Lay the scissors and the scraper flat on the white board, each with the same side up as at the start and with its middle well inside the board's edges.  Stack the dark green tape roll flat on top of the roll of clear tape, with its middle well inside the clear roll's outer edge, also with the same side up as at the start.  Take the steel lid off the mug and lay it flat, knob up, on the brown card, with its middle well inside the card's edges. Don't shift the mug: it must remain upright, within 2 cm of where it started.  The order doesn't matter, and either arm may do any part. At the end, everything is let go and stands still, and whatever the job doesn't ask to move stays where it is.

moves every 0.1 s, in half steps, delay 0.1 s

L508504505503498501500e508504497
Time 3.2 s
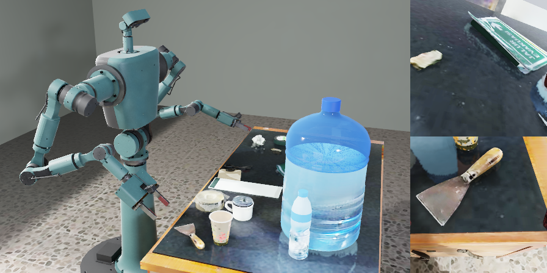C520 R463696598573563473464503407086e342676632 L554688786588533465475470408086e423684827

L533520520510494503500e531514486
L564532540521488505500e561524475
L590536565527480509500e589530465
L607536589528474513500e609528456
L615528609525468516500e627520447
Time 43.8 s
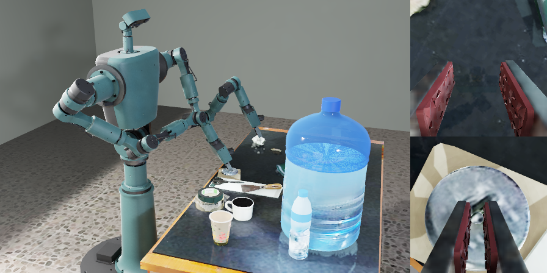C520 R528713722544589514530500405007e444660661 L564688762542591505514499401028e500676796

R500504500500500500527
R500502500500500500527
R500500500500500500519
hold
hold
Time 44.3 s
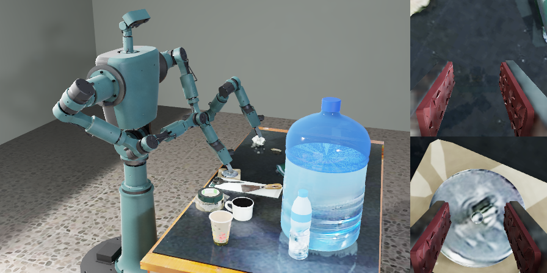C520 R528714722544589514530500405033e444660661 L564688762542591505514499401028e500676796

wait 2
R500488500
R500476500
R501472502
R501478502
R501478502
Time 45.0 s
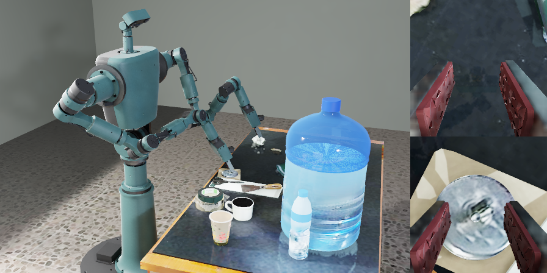C520 R528710722544589513530499405033e445660661 L564688762542591505514499401028e500676796

R500474500
R500472500
R500476500
R500488500
hold
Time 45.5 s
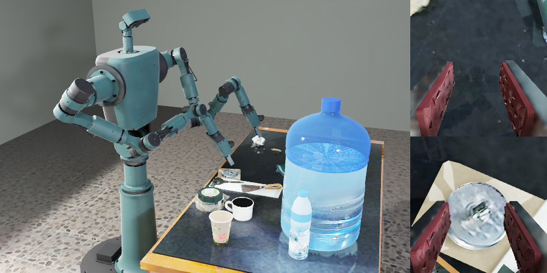C520 R528705722544589514531499405033e446658661 L564688762542591505514499401028e500676796

hold
hold
R500496483501502502500e500504489
R499482439501506504500e504514460
R498464386500512506500e508522429
R494448345498516507500e507522410
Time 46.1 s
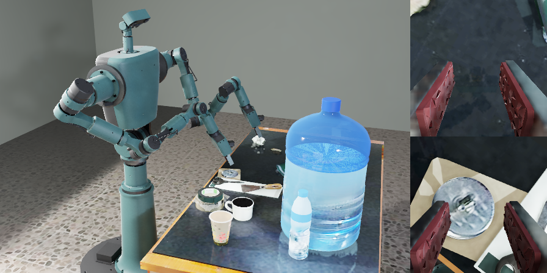C520 R528700710542590512526501404033e447660653 L564688762542591505514499401028e500676796

R487438330500516504500e503522403
R483442349498514501500e498516413
R486464405498508501500e498508448
R494488460e499502479
R500496494
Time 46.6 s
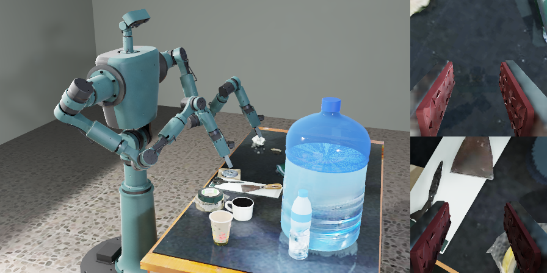C520 R525689679541591507517500401033e447664636 L564688762542591505514499401028e500676796

hold
hold
hold
hold
hold
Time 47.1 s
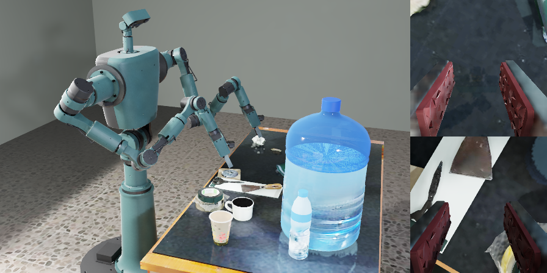C520 R525688678541591507517500401033e447664636 L564688762542591505514499401028e500676796

hold
hold
hold
hold
hold
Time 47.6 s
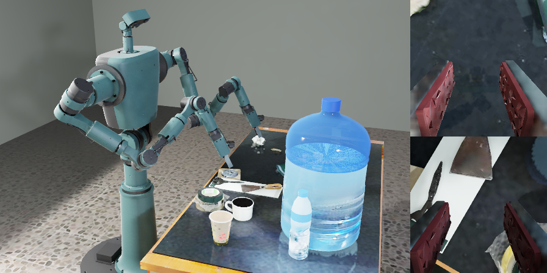C520 R525688678541591507517500401033e447664636 L564688762542591505514499401028e500676796

hold
hold
hold
hold
hold
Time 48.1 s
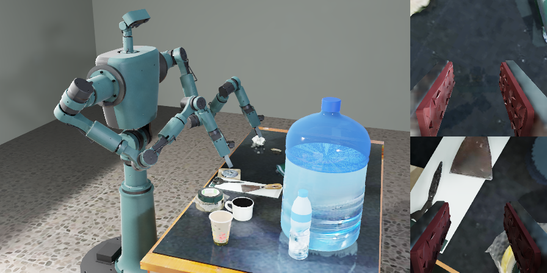C520 R525688678541591507517500401033e447664636 L564688762542591505514499401028e500676796

done
